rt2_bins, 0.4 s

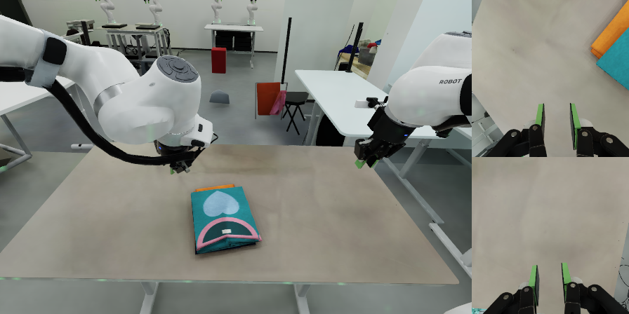R 418 -385 185, 17 4 -98, 16 -99 -1, 34. L 417 182 158, 35 25 -90, -58 -70 -42, 31. Camera -76 6 578, 79 -3 -61, -1 -100 3

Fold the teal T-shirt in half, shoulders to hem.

0 128 128 128 128 128 128 147 138 239 143 74 158 199 158
